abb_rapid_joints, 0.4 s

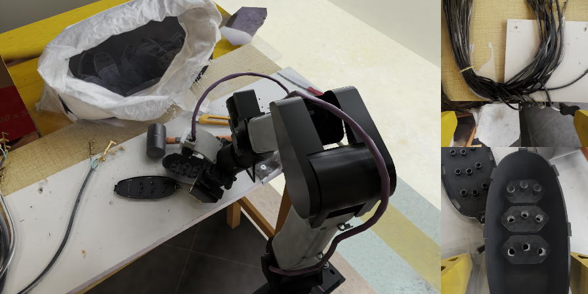R joints -21 84 32 -15 -33 -51, 289 -243 18, 50 40 -77, 61 -79 -1, 75. L joints 13 78 98 -84 6 10, 276 274 293, 46 0 -89, 1 -100 0, 94. Camera -123 2 701, 51 -37 -78, -59 -81 0
T_ROB_R: MoveAbsJ [-20.7,83.8,32.3,-15.2,-33.2,-50.9], vmax, fine, tool0;
T_ROB_R: g_MoveTo 74.9;
T_ROB_L: MoveAbsJ [12.6,77.5,97.8,-83.5,5.7,10.4], vmax, fine, tool0;
T_ROB_L: g_MoveTo 94.4;

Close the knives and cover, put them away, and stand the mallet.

T_ROB_R: MoveAbsJ [-20.6,83.9,33.7,-15.8,-33.2,-50.6], vmax, fine, tool0;
T_ROB_R: g_MoveTo 74.5;
